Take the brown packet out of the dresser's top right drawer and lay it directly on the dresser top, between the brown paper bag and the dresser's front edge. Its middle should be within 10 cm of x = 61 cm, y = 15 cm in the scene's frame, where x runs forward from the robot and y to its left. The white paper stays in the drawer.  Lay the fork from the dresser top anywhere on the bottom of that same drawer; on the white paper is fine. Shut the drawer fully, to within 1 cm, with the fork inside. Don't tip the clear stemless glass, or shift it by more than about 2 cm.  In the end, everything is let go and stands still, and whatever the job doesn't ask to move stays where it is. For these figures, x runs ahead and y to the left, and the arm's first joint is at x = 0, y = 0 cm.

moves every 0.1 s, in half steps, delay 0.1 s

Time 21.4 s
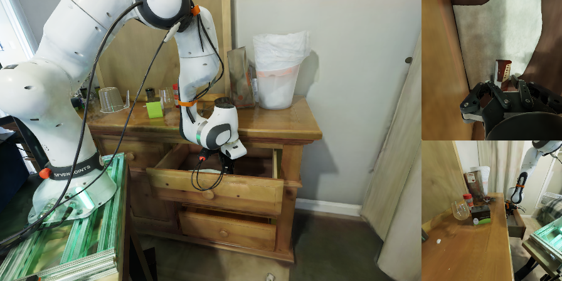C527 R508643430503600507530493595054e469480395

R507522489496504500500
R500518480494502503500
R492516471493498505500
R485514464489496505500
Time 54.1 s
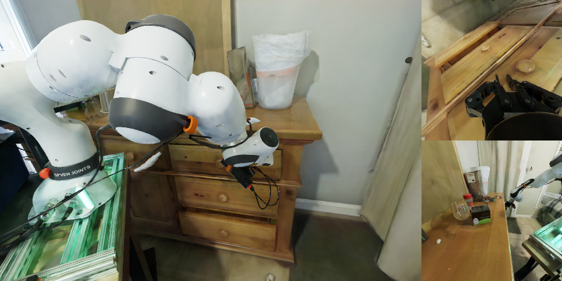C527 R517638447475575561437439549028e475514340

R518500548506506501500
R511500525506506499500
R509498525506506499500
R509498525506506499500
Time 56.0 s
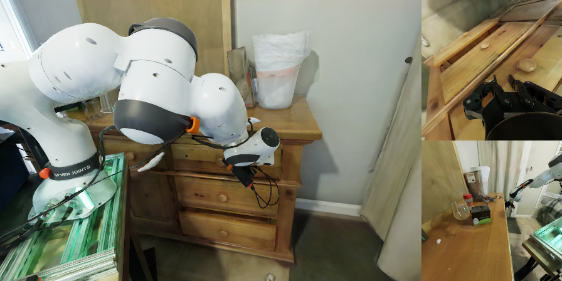C527 R519638447477574563439439550043e474514339

R479460408504498500531
R471462409502496500526
R468468437500492500517
R469476463498490500508
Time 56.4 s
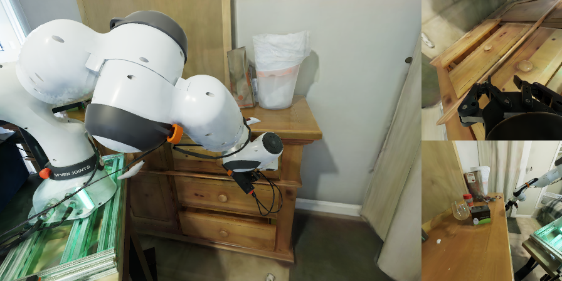C527 R520634436480573566441438551074e471512331

R471482481498488500500
R474486489496488500500
R478488489496488500500
R480490484496490500500
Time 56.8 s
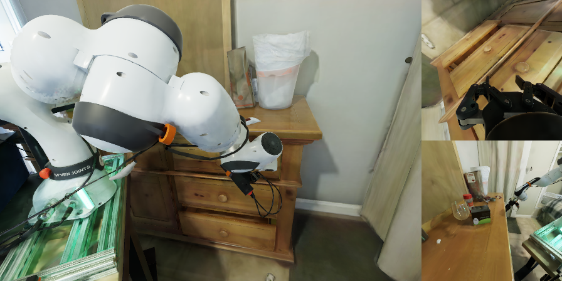C527 R518633435479572566440437550074e469510329

R484492484496492500500
R488494487498494502500
R493498491
R497502494
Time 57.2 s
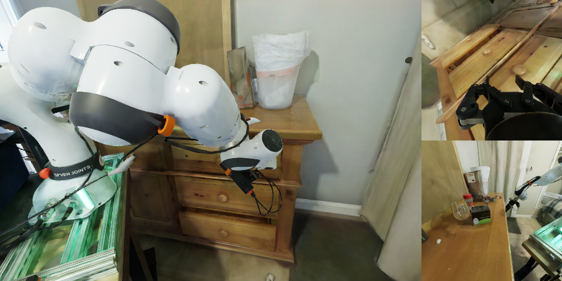C527 R516631434476573564438438548074e469508329

R500504498
R500504500
R500504502
R502502504
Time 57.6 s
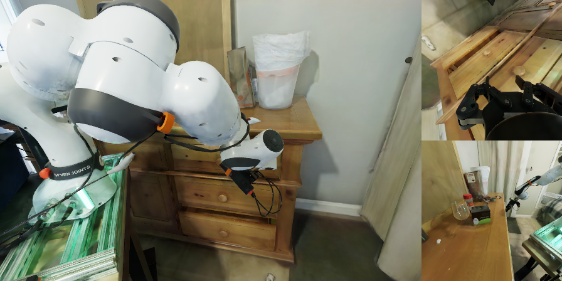C527 R516632433476573564438438548074e469508329

R502502504
R502502504
R502502504
R502502504
R502502504
R502502504
R502502504
R502500504
R504500503
R504500501
R506500501
R504500501
R504498501
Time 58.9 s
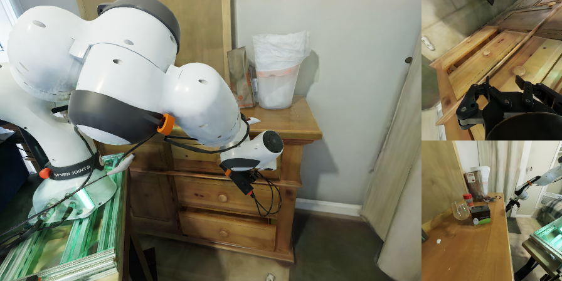C527 R516632433476573564439437548074e469508329

hold
hold
hold
hold
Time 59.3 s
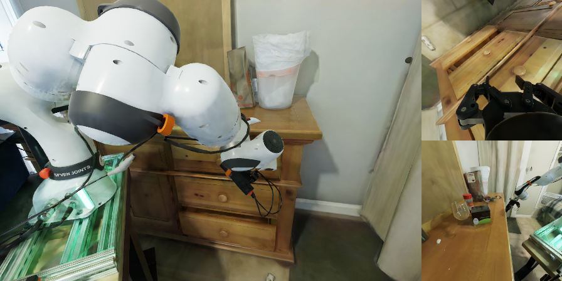C527 R516632433476573564439437548074e469508329

done
